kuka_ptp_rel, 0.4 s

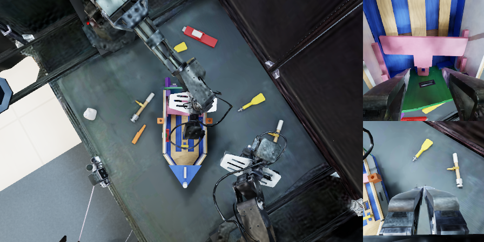R joints -14 -23 41 -33 46 60, 154 -175 184, 49 34 -80, 58 -81 1, 0. L joints 14 28 -6 -5 80 47, 82 56 75, -12 20 -97, -82 54 21, 45. Camera -4 -55 863, 5 8 -100, 85 -52 0

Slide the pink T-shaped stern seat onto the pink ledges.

L: PTP_REL {A1 -0.05, A2 0.04, A3 2.06, A4 -0.02, A5 -2.59, A6 0.23}
L: GRIP(44.7)
